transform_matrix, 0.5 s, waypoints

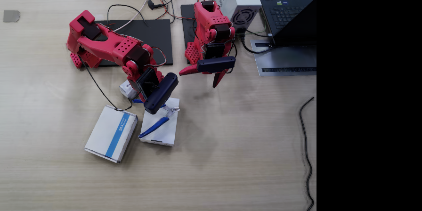R 176 35 85, 19 20 -96, 95 -29 13, 11. L 113 194 37, 43 6 -90, -16 99 -1, 115. Camera 347 28 511, -34 2 -94, 3 100 1
right matrix: 0.253 0.949 0.187 0.176 0.937 -0.289 0.198 0.035 0.242 0.125 -0.962 0.085; gripper: 0.011
left matrix: -0.889 -0.162 0.429 0.113 -0.152 0.987 0.058 0.194 -0.432 -0.014 -0.902 0.037; gripper: 0.115

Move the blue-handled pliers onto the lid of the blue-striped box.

right matrix: 0.453 0.860 0.235 0.204 0.854 -0.494 0.163 -0.030 0.256 0.127 -0.958 0.087; gripper: 0.000
left matrix: -0.889 -0.163 0.429 0.113 -0.153 0.987 0.058 0.194 -0.432 -0.014 -0.902 0.037
